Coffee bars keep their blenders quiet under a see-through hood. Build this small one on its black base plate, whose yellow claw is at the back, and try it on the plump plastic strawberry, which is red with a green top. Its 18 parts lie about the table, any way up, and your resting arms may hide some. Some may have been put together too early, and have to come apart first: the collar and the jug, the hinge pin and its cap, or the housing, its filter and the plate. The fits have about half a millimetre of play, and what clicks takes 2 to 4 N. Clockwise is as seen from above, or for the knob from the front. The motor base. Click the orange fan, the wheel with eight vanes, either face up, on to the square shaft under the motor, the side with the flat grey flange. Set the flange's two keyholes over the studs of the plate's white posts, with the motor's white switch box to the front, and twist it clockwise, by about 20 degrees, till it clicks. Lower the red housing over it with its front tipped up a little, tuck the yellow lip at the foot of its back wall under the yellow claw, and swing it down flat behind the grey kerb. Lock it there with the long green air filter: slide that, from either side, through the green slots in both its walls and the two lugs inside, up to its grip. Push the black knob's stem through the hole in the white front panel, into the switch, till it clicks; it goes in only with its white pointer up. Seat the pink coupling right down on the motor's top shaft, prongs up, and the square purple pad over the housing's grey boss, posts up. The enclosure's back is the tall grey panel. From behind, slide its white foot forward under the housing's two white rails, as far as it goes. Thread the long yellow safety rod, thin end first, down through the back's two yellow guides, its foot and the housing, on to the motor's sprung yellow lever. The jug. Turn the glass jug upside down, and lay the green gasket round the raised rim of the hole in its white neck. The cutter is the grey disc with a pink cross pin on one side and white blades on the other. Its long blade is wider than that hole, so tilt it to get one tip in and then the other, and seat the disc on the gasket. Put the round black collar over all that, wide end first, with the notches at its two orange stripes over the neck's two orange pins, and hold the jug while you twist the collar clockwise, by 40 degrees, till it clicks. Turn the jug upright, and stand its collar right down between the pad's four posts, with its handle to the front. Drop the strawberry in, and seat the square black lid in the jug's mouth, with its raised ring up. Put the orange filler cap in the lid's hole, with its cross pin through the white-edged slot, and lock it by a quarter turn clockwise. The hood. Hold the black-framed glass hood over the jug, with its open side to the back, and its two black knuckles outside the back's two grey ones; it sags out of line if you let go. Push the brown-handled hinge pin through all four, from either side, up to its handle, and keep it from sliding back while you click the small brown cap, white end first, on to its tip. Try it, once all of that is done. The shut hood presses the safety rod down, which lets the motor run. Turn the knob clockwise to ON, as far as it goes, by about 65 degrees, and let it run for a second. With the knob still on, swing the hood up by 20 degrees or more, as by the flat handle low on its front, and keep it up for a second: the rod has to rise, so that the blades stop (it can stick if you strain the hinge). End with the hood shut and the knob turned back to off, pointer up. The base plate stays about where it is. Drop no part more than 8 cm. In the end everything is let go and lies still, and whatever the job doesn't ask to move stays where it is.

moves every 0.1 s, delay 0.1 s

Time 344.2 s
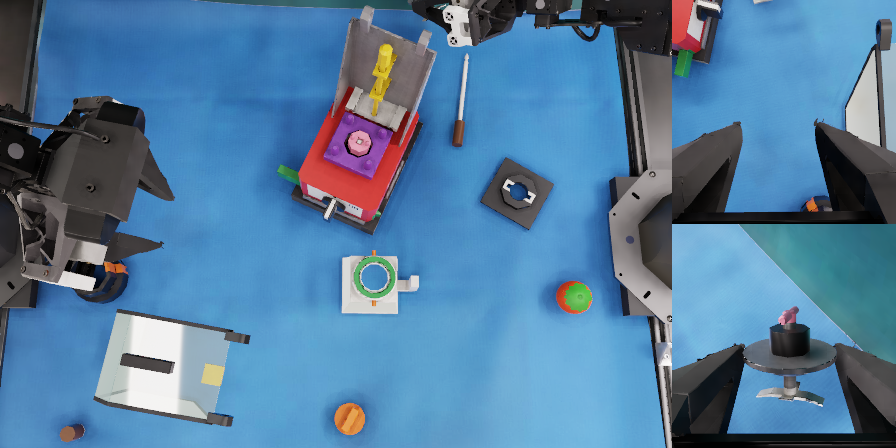C577 R531665360422549538557531577048 L465631280549587494483503402039

R514473483500496502490 L530487495501506496500
R517467481501495503490 L536486493501507496500
R512479487501496502490 L524488496500504496500
R515483486500497500490 L526489497500504496500
R520483481500497499490 L532489496501505495500
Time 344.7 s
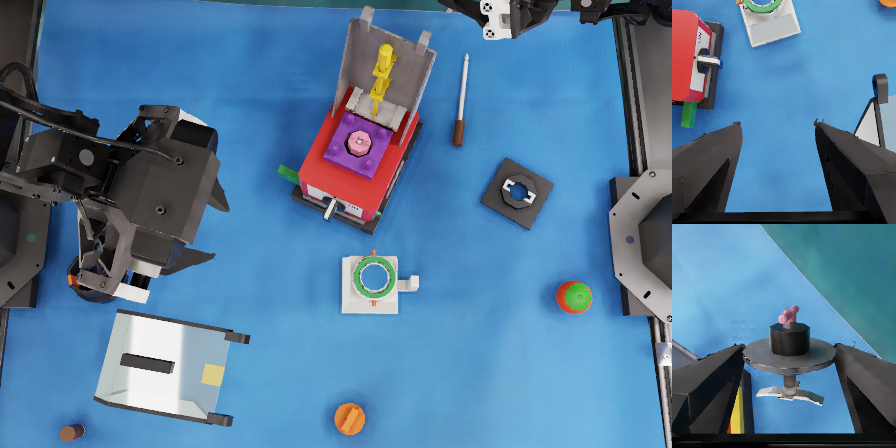C577 R536653355417545534551533580048 L477630277550586491474506404039

R522479479500496499490 L537488496502505495500
R525483476500497497490 L538489496501506495500
R528487473499497495490 L538491495501506495500
R526492473499497495490 L534490496501505494500
R514500469498493497490 L527490498501504495500
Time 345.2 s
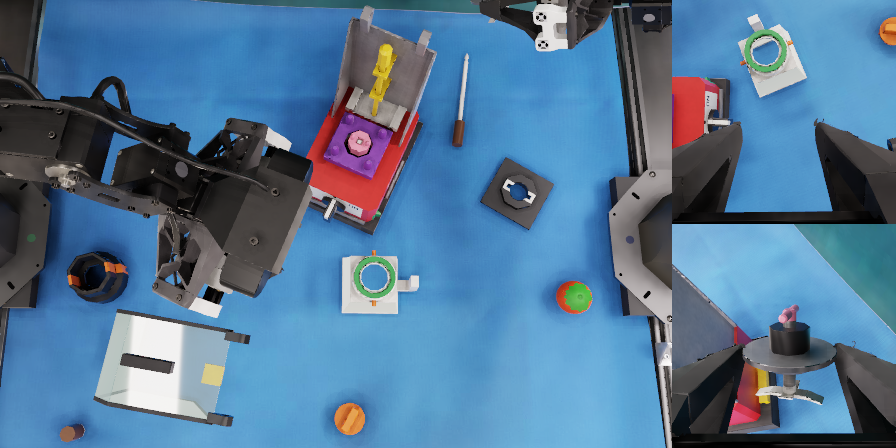C577 R546644345417547530548532582048 L493630274552585489465509407039

R503506463497490498490 L521490499500503495500
R497509460495489499490 L518489499500503495500
R490509457495487501490 L511488502500501496500
R486509457495485503490 L504487503499500496500
R484509460495486503490 L500487504499499497500
